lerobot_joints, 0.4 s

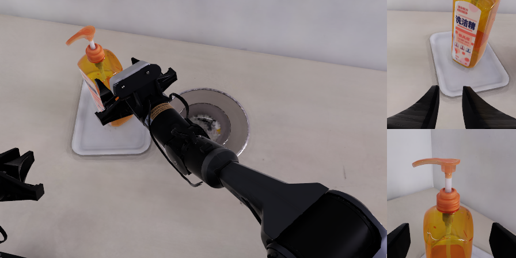R joints 59 117 -76 1 -31 0, 383 166 243, 64 76 -12, 77 -64 -1, 78. L joints 10 21 -13 -14 27 17, 193 293 207, 86 -2 -50, -2 -100 1, 24. Camera 18 -56 730, 49 10 -87, 20 -98 0
{"right_j1.pos": 59.5, "right_j2.pos": 117.0, "right_j3.pos": -75.8, "right_j4.pos": 1.3, "right_j5.pos": -31.2, "right_j6.pos": -0.3, "right_grip.pos": 76, "left_j1.pos": 9.7, "left_j2.pos": 21.3, "left_j3.pos": -12.8, "left_j4.pos": -14.4, "left_j5.pos": 26.7, "left_j6.pos": 16.8, "left_grip.pos": 24}

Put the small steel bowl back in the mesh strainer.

{"right_j1.pos": 59.6, "right_j2.pos": 115.9, "right_j3.pos": -74.5, "right_j4.pos": 0.9, "right_j5.pos": -32.1, "right_j6.pos": -0.1, "right_grip.pos": 76, "left_j1.pos": 9.7, "left_j2.pos": 21.3, "left_j3.pos": -12.8, "left_j4.pos": -14.4, "left_j5.pos": 26.7, "left_j6.pos": 16.8, "left_grip.pos": 24}
